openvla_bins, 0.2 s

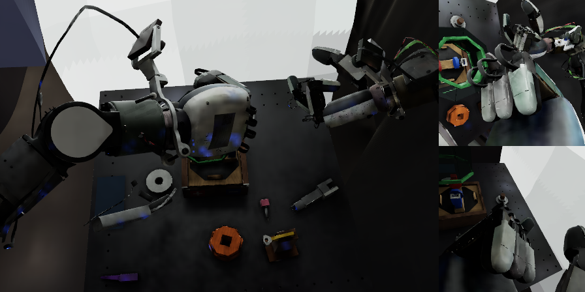R 159 -143 704, -33 -53 78, 65 -73 -22, 45, tips 39 106 68, 42 35 74, 23 74 2, 36 73 -13, 47 71 -29. L -24 -59 579, -6 2 100, 99 -11 6, 59, tips 33 -114 79, 31 -28 82, 25 -73 17, 41 -70 5, 56 -67 -8. Camera 690, 0 -50 -86

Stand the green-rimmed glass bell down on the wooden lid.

128 128 128 128 128 128 133 128 128 128 128 128 128 128 128 128 128 128 128 128 128 128 131 130 130 129 127 131 122 128 128 128 128 128 128 128 128 128 128 128 128 128 128 128
